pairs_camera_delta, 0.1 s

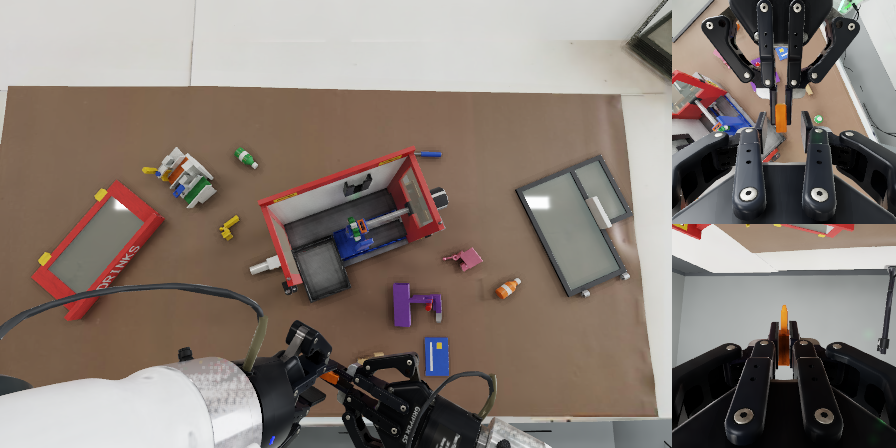R -2 178 440, -84 -33 44, -38 92 -3, 11. L -18 174 415, 41 20 89, -38 93 -3, 34. Camera 890, 2 -14 -99

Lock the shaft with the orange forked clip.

R: rotation rx=+0.0 ry=+0.1 rz=+0.0 grip=-11 | L: position x=+0 y=+0 z=+0 rotation rx=+0.0 ry=-0.1 rz=+0.0 grip=-34
